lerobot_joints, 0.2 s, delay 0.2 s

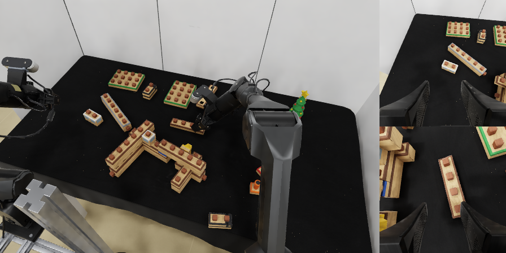R joints 20 134 -97 41 57 -79, 414 -40 63, -6 57 -82, 96 -20 -21, 49. L joints 13 45 -31 -5 36 6, 231 353 225, 66 12 -74, 18 -98 0, 48. Camera -133 -193 736, 60 20 -77, 32 -95 0
{"right_j1.pos": 20.0, "right_j2.pos": 134.0, "right_j3.pos": -97.3, "right_j4.pos": 40.7, "right_j5.pos": 56.6, "right_j6.pos": -78.6, "right_grip.pos": 49, "left_j1.pos": 12.9, "left_j2.pos": 45.2, "left_j3.pos": -31.0, "left_j4.pos": -5.2, "left_j5.pos": 35.8, "left_j6.pos": 6.3, "left_grip.pos": 48}

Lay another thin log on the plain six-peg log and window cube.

{"right_j1.pos": 16.4, "right_j2.pos": 135.5, "right_j3.pos": -95.8, "right_j4.pos": 53.5, "right_j5.pos": 55.7, "right_j6.pos": -106.7, "right_grip.pos": 50, "left_j1.pos": 12.9, "left_j2.pos": 45.2, "left_j3.pos": -31.0, "left_j4.pos": -5.2, "left_j5.pos": 35.8, "left_j6.pos": 6.3, "left_grip.pos": 48}
